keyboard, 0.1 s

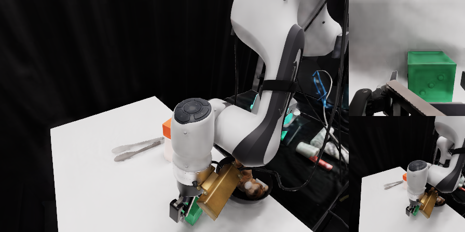R 33 521 275, 0 100 0, -64 0 -77, 83. Camera 556, -2 57 82, 100 3 0

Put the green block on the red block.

> x4
